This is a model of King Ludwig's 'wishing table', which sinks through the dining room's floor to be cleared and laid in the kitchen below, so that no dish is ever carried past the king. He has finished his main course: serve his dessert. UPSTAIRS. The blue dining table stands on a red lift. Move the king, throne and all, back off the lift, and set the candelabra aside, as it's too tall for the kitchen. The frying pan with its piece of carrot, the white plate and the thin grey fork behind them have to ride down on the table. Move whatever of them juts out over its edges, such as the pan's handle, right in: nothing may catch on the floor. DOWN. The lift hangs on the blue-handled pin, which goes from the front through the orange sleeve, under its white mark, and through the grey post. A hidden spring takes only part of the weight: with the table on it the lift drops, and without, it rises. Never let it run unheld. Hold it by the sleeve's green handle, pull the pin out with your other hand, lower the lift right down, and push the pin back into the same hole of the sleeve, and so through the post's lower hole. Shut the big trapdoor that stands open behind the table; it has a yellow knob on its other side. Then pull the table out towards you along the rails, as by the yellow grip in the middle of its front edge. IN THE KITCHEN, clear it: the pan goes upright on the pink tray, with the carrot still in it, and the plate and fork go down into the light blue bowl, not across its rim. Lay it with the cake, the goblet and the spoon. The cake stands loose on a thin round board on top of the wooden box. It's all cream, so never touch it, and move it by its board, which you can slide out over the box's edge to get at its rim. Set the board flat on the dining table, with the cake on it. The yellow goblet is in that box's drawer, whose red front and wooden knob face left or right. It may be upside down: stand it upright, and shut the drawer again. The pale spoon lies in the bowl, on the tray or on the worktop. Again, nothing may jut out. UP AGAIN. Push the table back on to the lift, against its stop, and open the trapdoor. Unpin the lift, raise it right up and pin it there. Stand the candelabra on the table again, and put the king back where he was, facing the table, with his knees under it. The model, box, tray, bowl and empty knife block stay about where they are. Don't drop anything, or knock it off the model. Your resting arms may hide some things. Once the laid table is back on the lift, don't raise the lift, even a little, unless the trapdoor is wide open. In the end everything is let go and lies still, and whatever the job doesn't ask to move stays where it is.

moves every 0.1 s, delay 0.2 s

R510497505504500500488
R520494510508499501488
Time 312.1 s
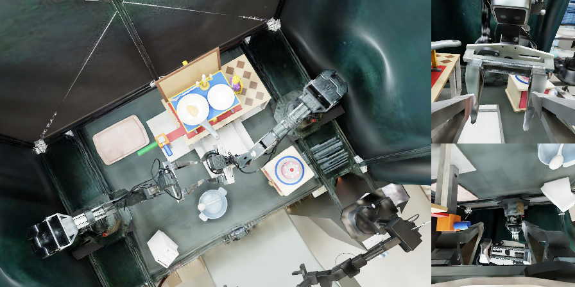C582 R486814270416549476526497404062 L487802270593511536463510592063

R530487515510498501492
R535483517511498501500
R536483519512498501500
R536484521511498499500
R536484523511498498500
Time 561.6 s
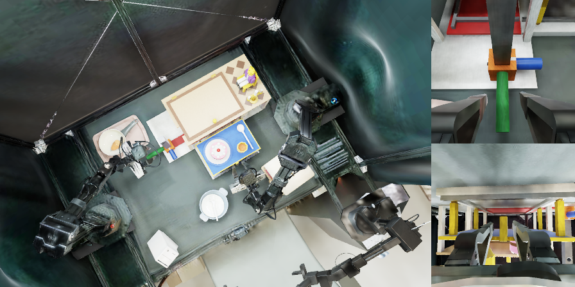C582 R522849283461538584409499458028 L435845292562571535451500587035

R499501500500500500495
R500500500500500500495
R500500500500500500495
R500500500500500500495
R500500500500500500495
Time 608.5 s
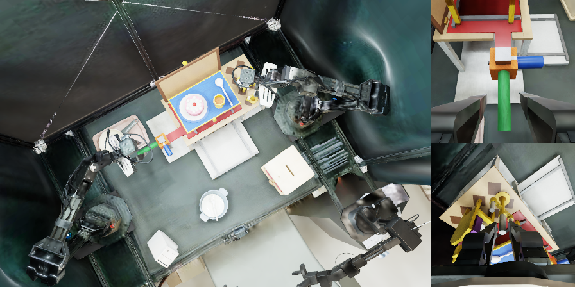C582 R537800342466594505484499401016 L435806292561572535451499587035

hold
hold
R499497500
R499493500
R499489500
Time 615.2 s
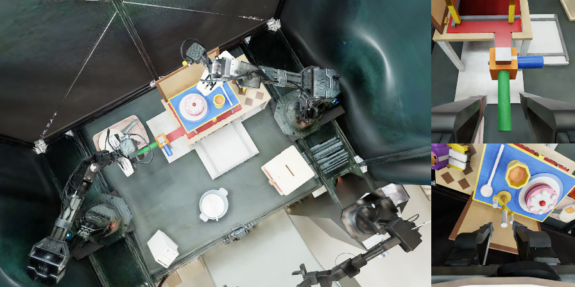C582 R495775347474595520440501420030 L435806292561572535451499587035

R520498508499481497500
R523501507499480497500
R523503506498480497500
R522505506498480497500
R522507507497480497521
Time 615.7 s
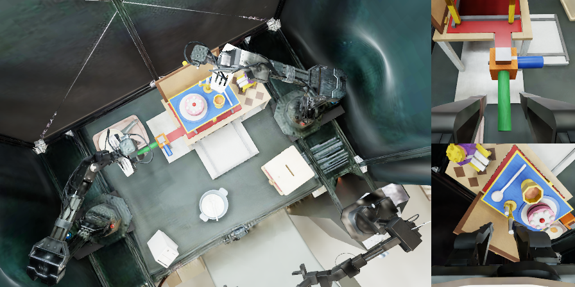C582 R503773349475596512467503406030 L435806292561572535451499587035

R522509507497480497521
R522511507497480498512
R522513506496480498500
R521513506496480499500
R522513508496480500500
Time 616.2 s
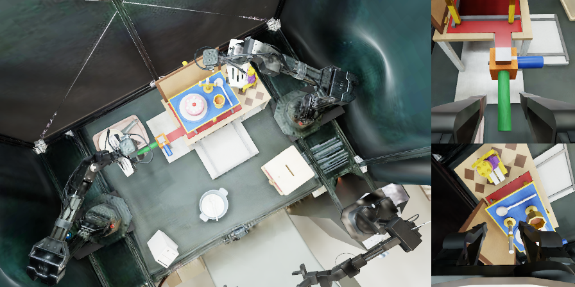C582 R512776352477597503497502400050 L435806292561572535451499587035

R523513509496480502500
R524512510495481503500
R515509507496488502500
R513507506497491503500
R511506505497491503500
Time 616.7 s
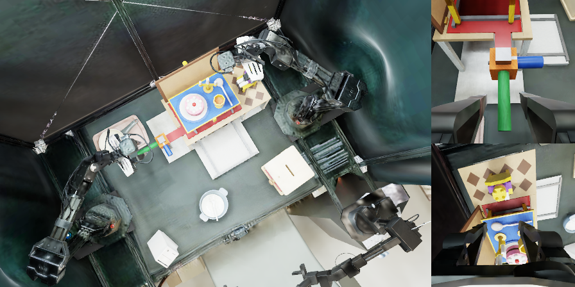C582 R524781356477597491531499405050 L435806292561572535451499587035

R512505507497492504500
R510505507497494503500
R507505504497496502500
R504504503498496502500
R504504503498496502500
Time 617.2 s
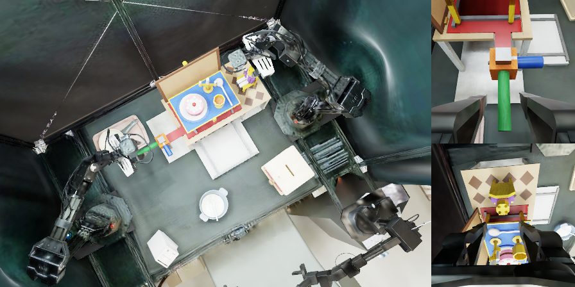C582 R530783358473595487543500410050 L435806292561572535451499587035

R505504503498496503500
R505505504498497502500
R503504503498498502500
R500503502
R498502501
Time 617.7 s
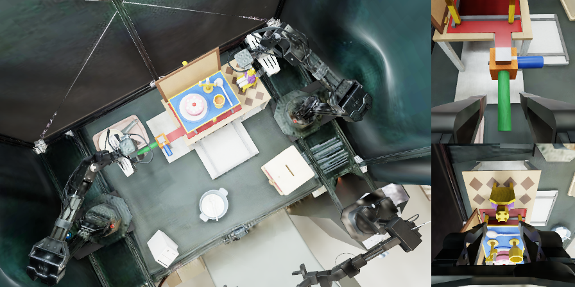C582 R533784359471595485548501413050 L435806292561572535451499587035

R497502501
R497502501
R498502501
R498503501
R498502501
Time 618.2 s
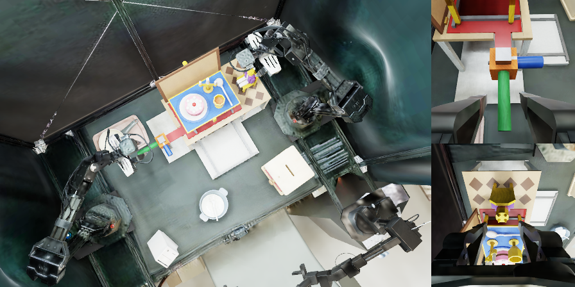C582 R533784359470594485549501413050 L435806292561572535451499587035

R499501501
hold
hold
hold
hold
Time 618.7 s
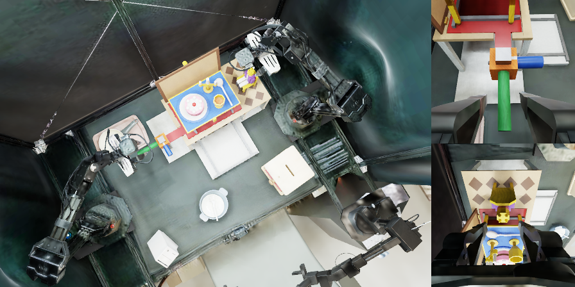C582 R533784360470594484549500413050 L435806292561572535451499587035

hold
R500510500
R500518500
R500515500
R500513500
R501512500
R501511500
R501508500
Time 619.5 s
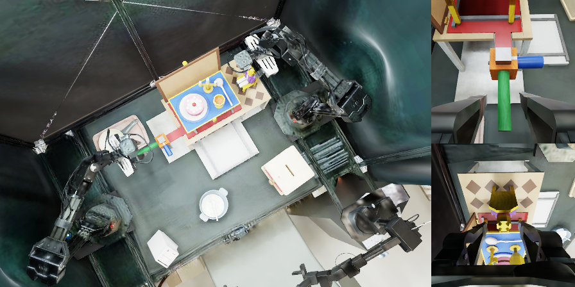C582 R532791360471594483549499413050 L435806292561572535451499587035

R501506499
R501506500
R501503500501499501478
R501501500501499501477
R501499500501500501486
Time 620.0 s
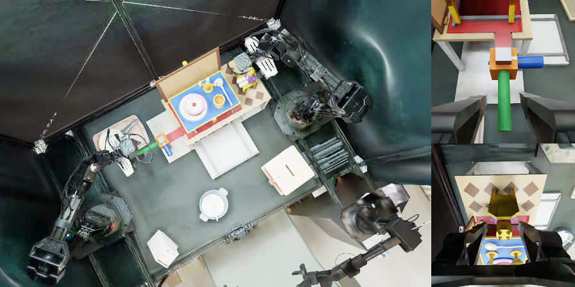C582 R532795360471594483549499413046 L435806292561572535451499587035

R500498499
R500498499
R501498499
hold
R500499500500500500486
